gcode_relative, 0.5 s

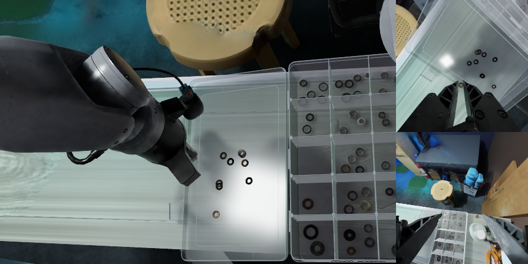R 454 -191 297, 54 11 -83, 15 -99 -4, 82. L 353 102 39, 1 -10 -100, -76 -65 6, 9. Camera 152 -187 866, 27 31 -91, 9 -95 -29

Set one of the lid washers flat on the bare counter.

T2 G91 G1 X14.3 Y59.4 Z-19.3 A4.6 B0.7 C0.0 S4.6
